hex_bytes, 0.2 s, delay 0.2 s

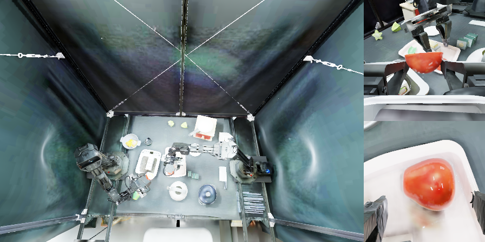R -41 1171 201, -11 88 -47, -97 1 24, 59. L -178 1087 136, 71 33 62, 62 10 -78, 46. Camera 1238, 2 90 44, 100 -2 0

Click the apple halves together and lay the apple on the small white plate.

7DC8038668008008001A080080080080080080063B
